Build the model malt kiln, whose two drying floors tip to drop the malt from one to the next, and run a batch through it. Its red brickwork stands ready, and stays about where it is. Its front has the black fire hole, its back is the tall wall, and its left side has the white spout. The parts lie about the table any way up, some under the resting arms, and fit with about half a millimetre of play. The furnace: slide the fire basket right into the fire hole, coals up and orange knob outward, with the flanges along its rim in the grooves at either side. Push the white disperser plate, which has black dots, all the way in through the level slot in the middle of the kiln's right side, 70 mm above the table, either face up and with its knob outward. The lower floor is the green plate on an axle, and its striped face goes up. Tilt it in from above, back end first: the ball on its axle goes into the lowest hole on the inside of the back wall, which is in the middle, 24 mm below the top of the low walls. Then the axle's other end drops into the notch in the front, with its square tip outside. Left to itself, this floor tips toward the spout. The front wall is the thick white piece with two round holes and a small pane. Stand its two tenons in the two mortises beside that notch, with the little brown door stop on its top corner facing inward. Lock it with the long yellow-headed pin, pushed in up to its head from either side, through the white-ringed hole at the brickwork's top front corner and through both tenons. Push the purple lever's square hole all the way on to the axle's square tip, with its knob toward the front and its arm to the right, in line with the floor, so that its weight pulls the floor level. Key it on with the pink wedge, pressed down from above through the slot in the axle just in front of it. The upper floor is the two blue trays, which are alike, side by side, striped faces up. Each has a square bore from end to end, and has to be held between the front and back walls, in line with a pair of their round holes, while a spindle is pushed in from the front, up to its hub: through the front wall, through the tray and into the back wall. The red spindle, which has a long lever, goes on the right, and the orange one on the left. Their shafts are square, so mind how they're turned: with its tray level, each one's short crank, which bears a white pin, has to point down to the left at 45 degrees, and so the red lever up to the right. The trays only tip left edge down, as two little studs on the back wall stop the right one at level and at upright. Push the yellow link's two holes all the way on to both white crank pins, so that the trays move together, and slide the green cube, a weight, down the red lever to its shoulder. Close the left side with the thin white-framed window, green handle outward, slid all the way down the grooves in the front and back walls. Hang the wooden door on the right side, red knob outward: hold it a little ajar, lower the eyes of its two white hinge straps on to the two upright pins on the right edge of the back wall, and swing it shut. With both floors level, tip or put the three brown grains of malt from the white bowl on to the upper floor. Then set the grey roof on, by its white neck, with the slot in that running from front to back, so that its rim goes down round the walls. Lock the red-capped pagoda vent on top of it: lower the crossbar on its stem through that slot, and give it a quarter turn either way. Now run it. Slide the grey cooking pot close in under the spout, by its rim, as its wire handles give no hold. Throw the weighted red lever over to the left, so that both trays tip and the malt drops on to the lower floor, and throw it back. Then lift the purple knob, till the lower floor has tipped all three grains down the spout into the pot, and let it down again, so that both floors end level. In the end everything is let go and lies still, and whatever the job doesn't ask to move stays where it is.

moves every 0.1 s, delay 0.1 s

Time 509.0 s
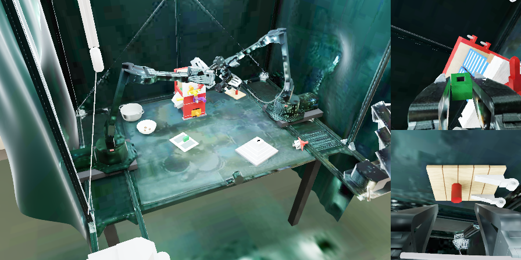C538 R564722631538587532563501422044 L507664576478525594556582491022

L530491509515492492490
L532487510516491490490
L526487507514493491490
L522483506513493491490
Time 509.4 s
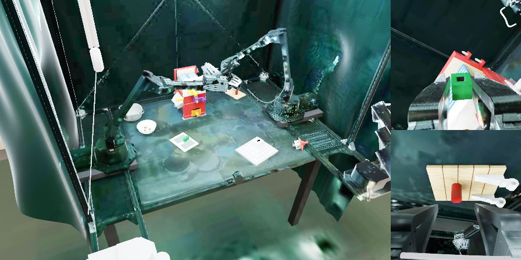C538 R564722631538587532563501422044 L517667580470513595560580508022

L522480505513493491490
L516480504511494492490
L506486501510494492490
L500489498510495492490
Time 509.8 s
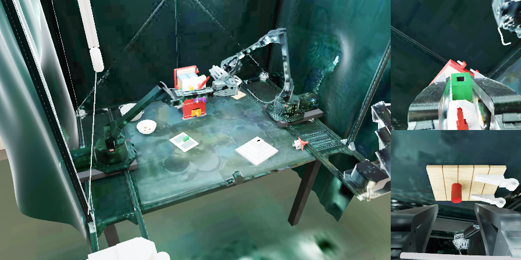C538 R564722631538587532563501422044 L524668581464506593563575520022

L498488498508496494490
L495486497506498494490
L493485497505499494490
L492485496504500495490
